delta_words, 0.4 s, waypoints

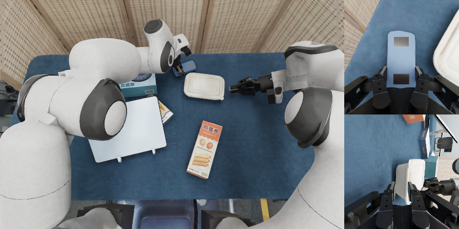R 284 771 442, -88 47 5, -47 -88 3, 24. L 39 800 576, 32 94 14, 40 0 -91, 49. Camera 826, 0 92 38, 100 0 0

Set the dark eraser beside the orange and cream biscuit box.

R tipaway 0 open 1 L left 1 up 65 near 7 tipaway 0 close 41
